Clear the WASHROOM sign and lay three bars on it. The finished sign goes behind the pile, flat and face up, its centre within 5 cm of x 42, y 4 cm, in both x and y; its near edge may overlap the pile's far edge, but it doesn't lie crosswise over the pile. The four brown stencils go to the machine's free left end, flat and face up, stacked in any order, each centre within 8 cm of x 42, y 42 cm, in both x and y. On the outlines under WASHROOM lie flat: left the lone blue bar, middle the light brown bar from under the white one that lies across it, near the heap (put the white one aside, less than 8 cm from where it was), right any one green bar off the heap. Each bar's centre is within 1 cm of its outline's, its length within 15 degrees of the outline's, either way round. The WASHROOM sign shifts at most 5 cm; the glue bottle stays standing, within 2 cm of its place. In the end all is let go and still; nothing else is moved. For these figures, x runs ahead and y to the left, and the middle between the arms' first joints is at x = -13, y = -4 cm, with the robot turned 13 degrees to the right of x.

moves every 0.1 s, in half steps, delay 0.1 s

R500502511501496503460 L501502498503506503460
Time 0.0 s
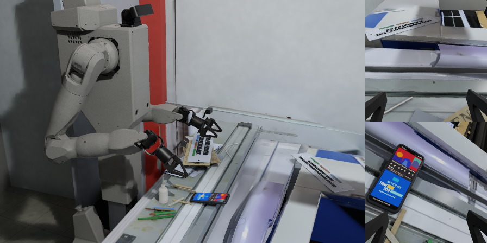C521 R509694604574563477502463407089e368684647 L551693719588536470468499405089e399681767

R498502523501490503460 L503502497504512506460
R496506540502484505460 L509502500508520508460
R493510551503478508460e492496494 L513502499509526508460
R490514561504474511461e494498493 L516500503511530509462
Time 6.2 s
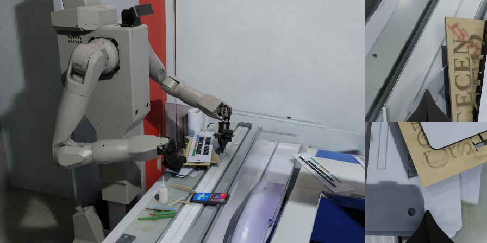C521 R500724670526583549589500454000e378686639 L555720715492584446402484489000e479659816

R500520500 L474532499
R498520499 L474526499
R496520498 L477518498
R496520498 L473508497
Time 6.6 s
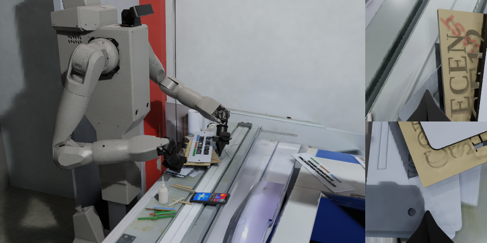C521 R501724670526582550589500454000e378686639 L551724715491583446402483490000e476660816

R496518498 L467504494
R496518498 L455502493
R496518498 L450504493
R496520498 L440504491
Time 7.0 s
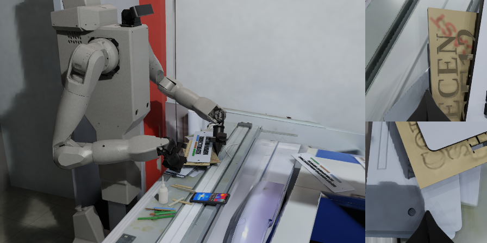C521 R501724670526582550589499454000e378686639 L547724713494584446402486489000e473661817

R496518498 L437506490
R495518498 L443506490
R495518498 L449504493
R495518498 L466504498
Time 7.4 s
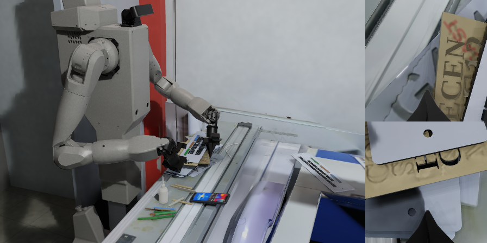C521 R501724670527582550589499454000e378686639 L538724711494583445402485489000e469661819

R495518498 L479506502
R495510498 L499498502
R495500498 L509488500
R496484494 L515470500
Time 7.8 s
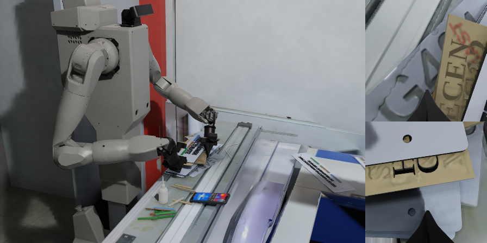C521 R501724670527582550589499454000e378686639 L535723710492583445402484490000e468661819

R497466492 L528456501e532480507
R501456478496500505534 L516452507503500493540e519472521
R506454466492500508534 L506448511505500485540
R513464445490502509526 L474462515504500476540
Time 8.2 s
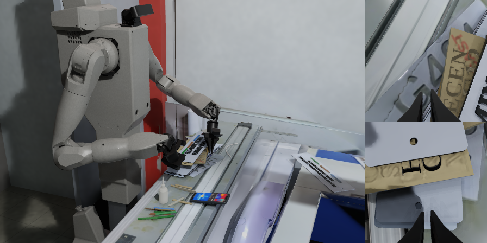C521 R499719669522584549588503453017e380686636 L539715710494584445402486489020e471658821

R514474434487502510507 L454480521504500471528
R511486426485502513500 L432492525507502470515
R511490424487502514500 L430492526507502468506
R515492421487504514500e540484415 L435488524506502466500
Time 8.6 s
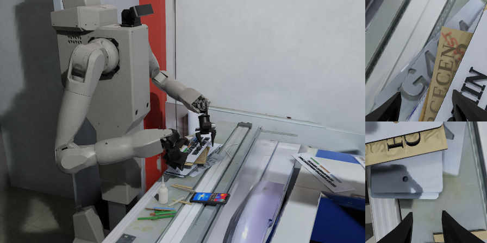C521 R500715657515589542588508452033e386686625 L533709713513584448401508488057e463653829

R513498421485504515500e539478410 L438486523506502466500
R511498420485502515500 L433488523506502466500e444452548
R512496422487502514500 L431488522506502466500e445450546
R511496426487502514500 L435490524506502466500
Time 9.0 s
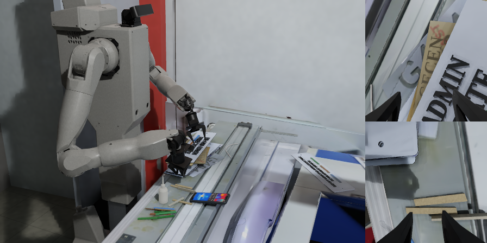C521 R502714642506594534585512449033e394682610 L525706716534580451406532489057e452647836

R510498428486502516500e538464414 L438492523506502467500
R510498423486502516500e537456405 L436500522506500467500
R510496417485502515500 L438506521505500469500
R516502415485504513500 L437516518506502472500
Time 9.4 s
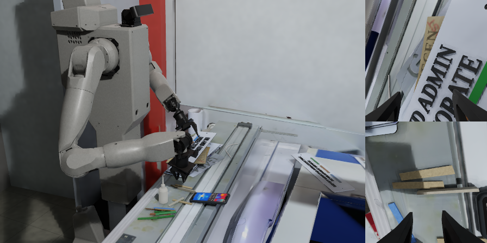C521 R503715630495596526583518448033e400677597 L516703720554570454418556490057e443640842

R513510427488504512500 L442520518506502472500
R507522444491502511500 L449520517504500471500
R505530454492502509500e519474462 L451522518504500471500
R502530475495502507500e515478472 L450528519506500472500
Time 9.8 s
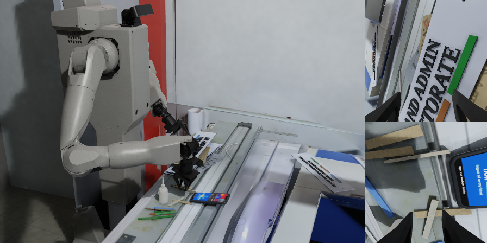C521 R505718616488598518581520444033e406670587 L507704723569557455434574493057e434636844

R500524485 L449528517506500472500
R507506484 L453526518504498471500
R502500495 L453526517504498471500e471506492
Re507482479 L451526518505498469500e475508491
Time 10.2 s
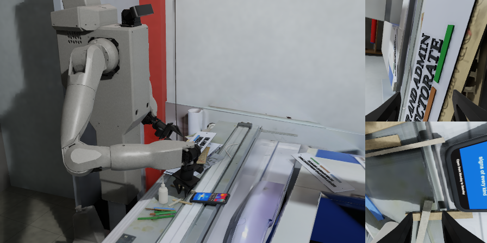C521 R505723614486598516580521443033e407668584 L498708727580541456453588495057e425636843

Re507480475 L455526517507500468500
R501494492 L469526517506500466500
R507492490 L467532511505498469500
L475530507504498482500
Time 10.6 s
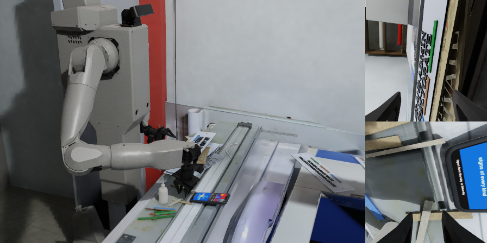C521 R505723614486598517580521443033e408666581 L490712730588521457476597498057e420639840

R496502505e507482479 L488526501502498486500
Re507480475 L496520500501500483500
R501496492 L500522500503500484500
R506494492 L500522500503500488500
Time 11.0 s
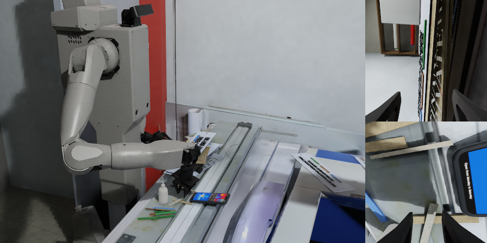C521 R504723615485597517580522444033e408665579 L487717731590511458488599500057e414644835

L499512497501500492500e468514479
R498504505 L501510498501500494500e464512478
R497504503e505484483 L496516500501498494500
Re506482481 L489522500501500494500
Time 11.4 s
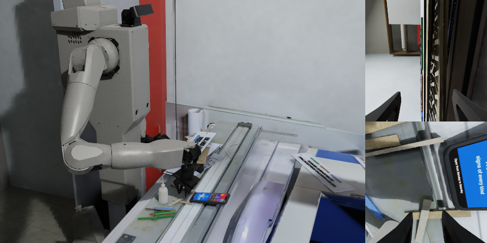C521 R505723614486598517580521444033e408664578 L489719730591504459496600501057e410647831

R501496492 L496516498501500492500
R504496495 L501506498e482508486
R500502504 Le484504491
R498504504
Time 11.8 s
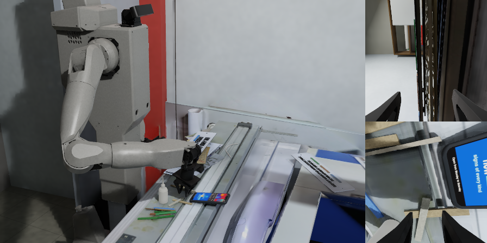C521 R506722613486598517580521443033e409662577 L488721730591500459500600501057e407649829

R498502504 L492504499
L494504499
hold
hold
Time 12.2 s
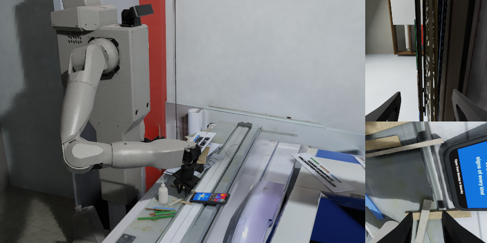C521 R505723614486598517580521443033e409662577 L488721730591501459500600501057e407650828

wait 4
R498514505500496500495 L512500497500506500500
R495526511502492501495 L527500494498512499500
R495528511501494503500 L539496491499514497500
R499522508 L551494489502512496500
R500516504 L548496484501506498500e518516493
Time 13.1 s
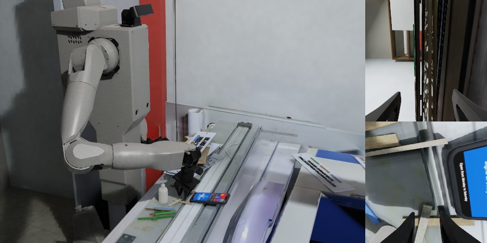C521 R505726614485598516581521446028e409663577 L491722728588501453498600500057e410650829

R501514503 L545496483e505520485
R499510502e502496495 L539496480
R498506504e501492492 L533498475
R497502503502498501472 L532498481
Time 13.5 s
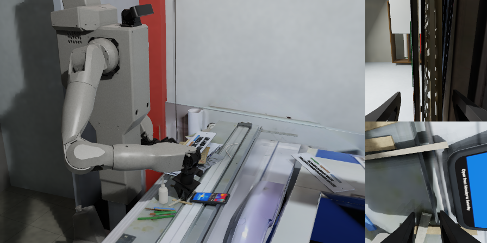C521 R505728615485598516581521446028e410663578 L500722725587502451498600500057e413653828

R501500498500500500472 L529496484
R500500500500500500486 L517498492501500498460
R500502500500500500490 L508498497499500497460e492506492
R500502500500500500490 L503500499501500498460e490504493
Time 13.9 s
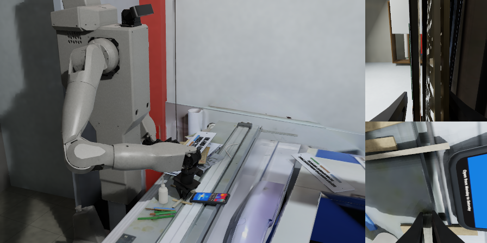C521 R505728615485598517581522446010e410662577 L504721723587501451499600500037e415655826

R500500500500500500490 L500502500500500500471
L500502500500500500471
L500502500500500500471
R499490502
R499480502
R497472501500492500490 L500488500
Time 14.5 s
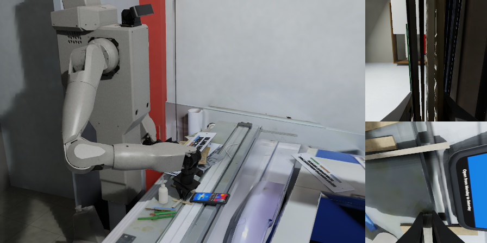C521 R505728615485597517581522446010e410662577 L504721723587500451500600500030e414656825

R497470503500484500490 L500476500
R498478504499472497490 L499470502
R496488505499466497490e518474475 L498462499
R492496509500464500490e520472474 L500468500
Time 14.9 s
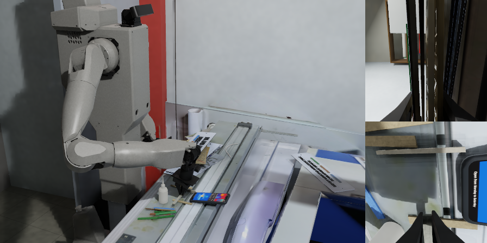C521 R503724617483597515588522458010e411660574 L504720723587504451496600501030e414655826

R496492505498464499491 L503474499499500493490
R501488503499464497491 L506478496499500493490
R498490505499462497491 L506478496497500492490
R492496509500462500491e520474480 L506480496497502492490
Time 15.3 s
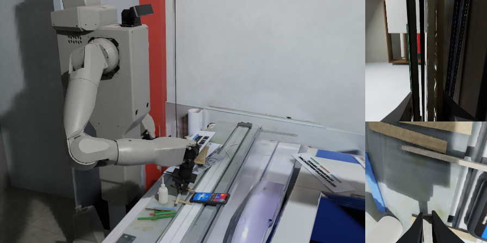C521 R502724619480597510596522483010e415656571 L503719723587505452495600502030e413653828

R492496509500462500491e523470477 L506480496497502492490
R498490504499462497491 L506480496497500492490
R508484501500464496491 L506482496498500495490
R499490506499464497491 L505486498
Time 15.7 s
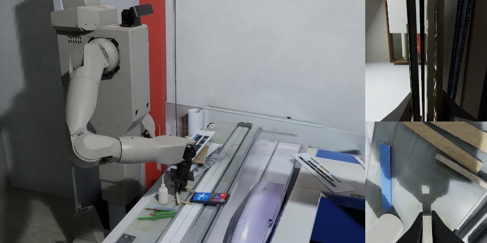C521 R499724621477597504597522510010e418652568 L503718723587504451496600501030e414653828

R491498511498462499491e522476486 L503490497
R488498512500462500491e523472482 L503496499
R498490505501462498491
R510484502500464496491
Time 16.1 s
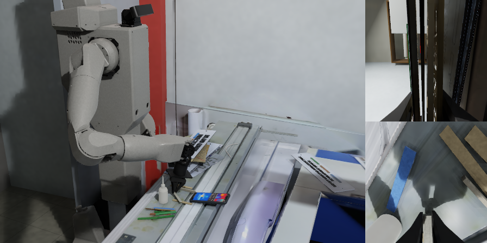C521 R495725624476597498590523536010e421649566 L503717723587502451498600501030e414653828

R501492507499464497491
R490498513500462500491e520480489
R487498514500462500491e521478487
R500490509499462497491
